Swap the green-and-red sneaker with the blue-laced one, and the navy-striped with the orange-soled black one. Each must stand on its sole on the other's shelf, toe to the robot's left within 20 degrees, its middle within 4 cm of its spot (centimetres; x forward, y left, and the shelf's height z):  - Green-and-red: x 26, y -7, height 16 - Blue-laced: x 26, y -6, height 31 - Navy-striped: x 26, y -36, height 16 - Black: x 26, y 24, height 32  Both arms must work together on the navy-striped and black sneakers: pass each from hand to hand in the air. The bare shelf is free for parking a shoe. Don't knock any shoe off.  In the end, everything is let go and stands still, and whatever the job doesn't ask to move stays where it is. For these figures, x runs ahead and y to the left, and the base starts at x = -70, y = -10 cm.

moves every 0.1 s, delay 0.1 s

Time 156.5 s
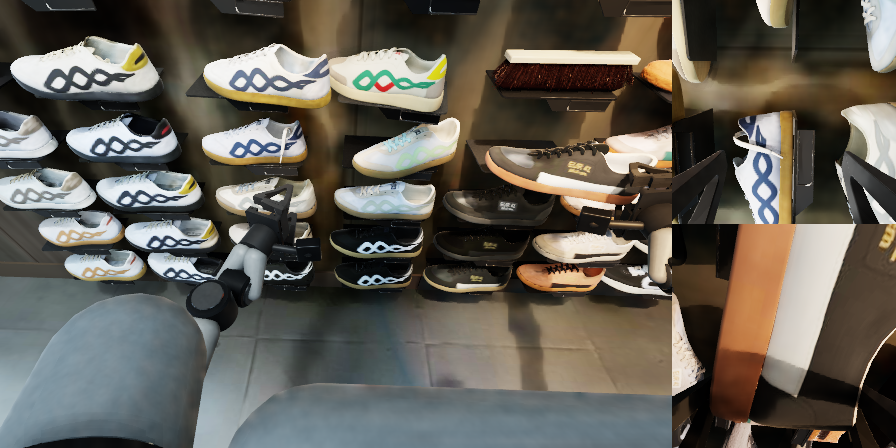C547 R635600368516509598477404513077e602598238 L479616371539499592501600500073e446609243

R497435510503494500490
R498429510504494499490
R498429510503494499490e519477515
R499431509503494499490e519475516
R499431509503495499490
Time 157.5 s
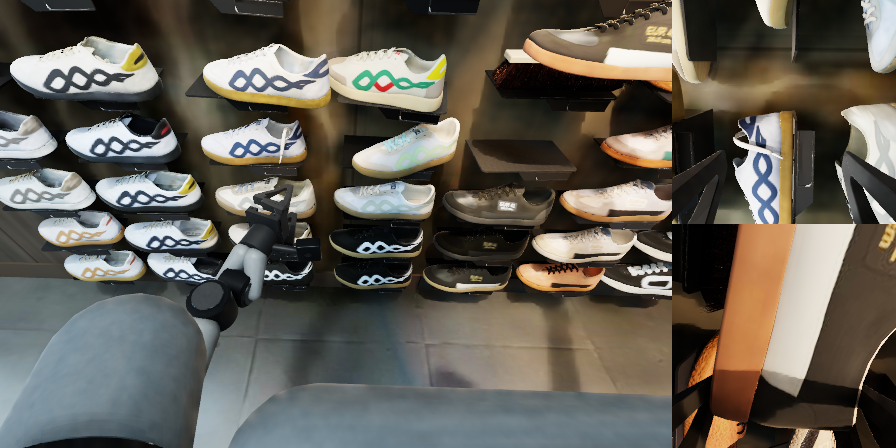C547 R635545376498509600476403509077e616579250 L479616371539499592501600500073e446609243

R500438506503496499490
R500447505503496500490
R500468502502498500490
R502482500
R501492499
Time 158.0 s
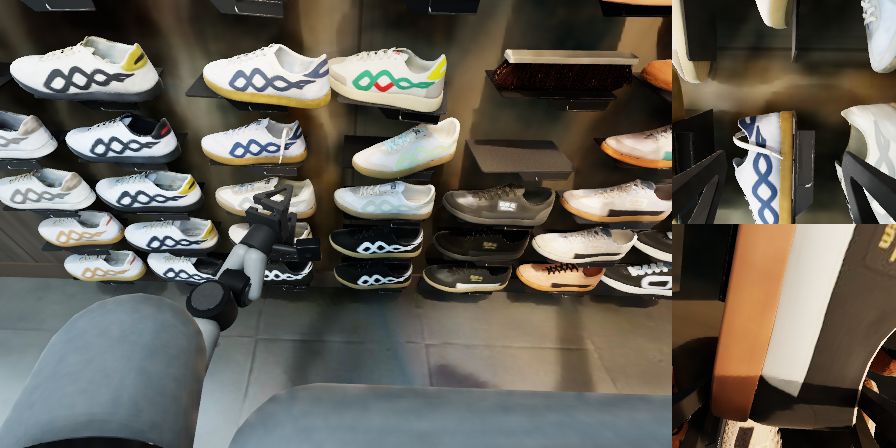C547 R635525379493508599474404506077e620566257 L479616371539499592501600500073e446609243

R501492499
R501492499
R501492499
R501492499
R501493499
R501493499
R500495499
R500496499
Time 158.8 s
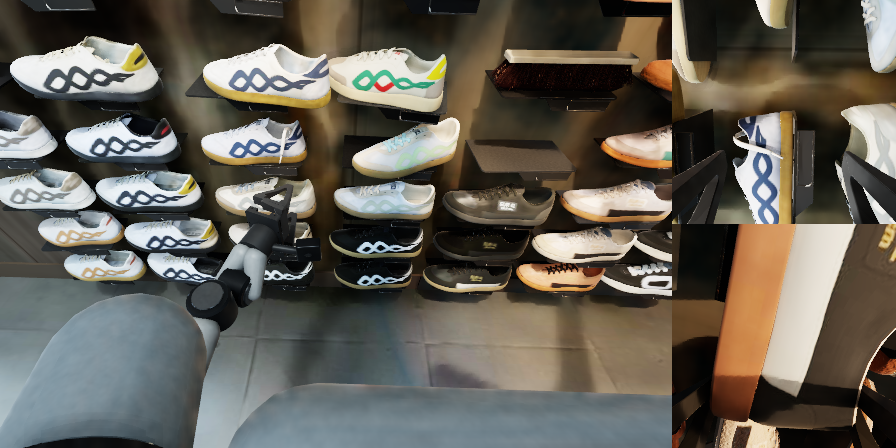C547 R635524379493508599474404506077e620565257 L479616371539499592501600500073e446609243

R501497499
hold
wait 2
R500500513501499501490
R501501526
R501501535
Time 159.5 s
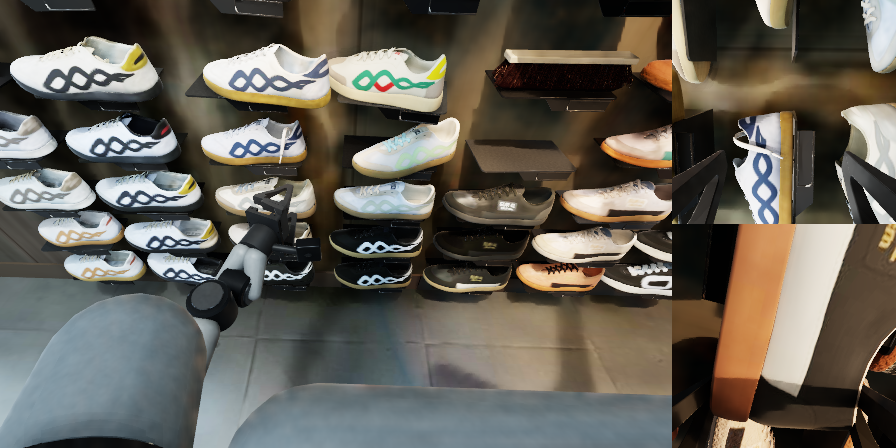C547 R635523381491505599476403503077e620563259 L479616371539499592501600500073e446609243

R501498536
R501490524
R500486521
R497493522
R496500523
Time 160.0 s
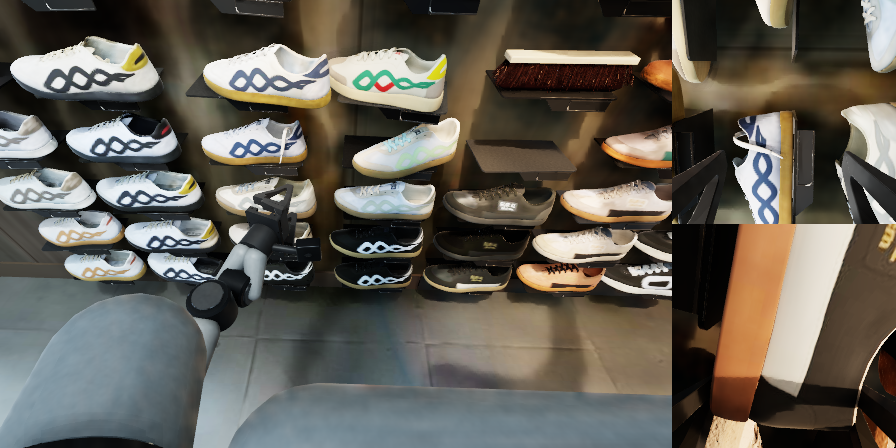C547 R637523395493505600475403503077e619553269 L479616371539499592501600500073e446609243

R495503517
R495500511
R495502508
R494508508
R494510506
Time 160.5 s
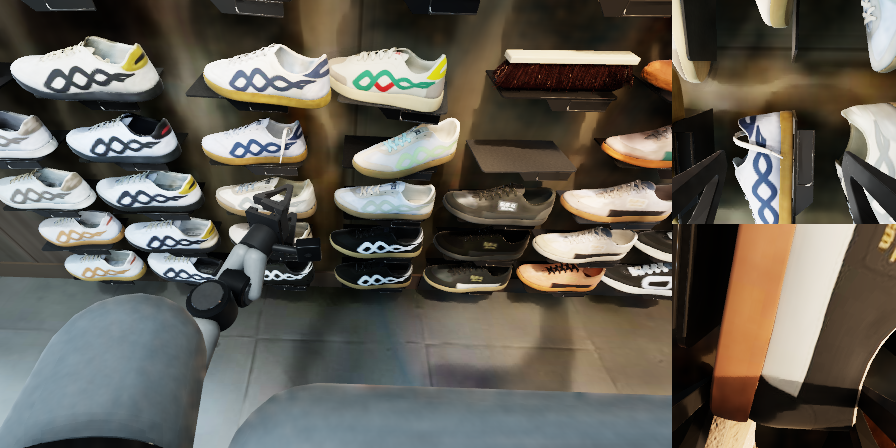C547 R637524402493505600475403503077e616550275 L479616371539499592501600500073e446609243

R495510503
R495508502
R495510502
R495511501
R495509501
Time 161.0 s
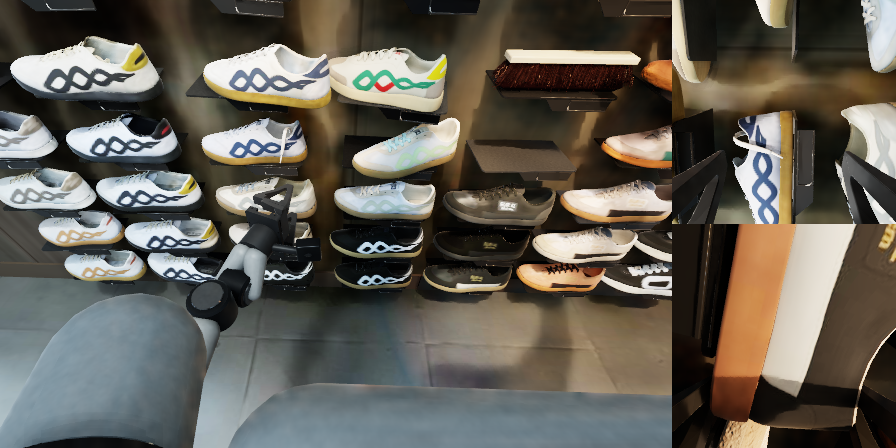C547 R638527402493505600476403504077e615551276 L479616371539499592501600500073e446609243

R495506501
R495505502
R495505502
R495505501
R496505501
R496505501
R498505501
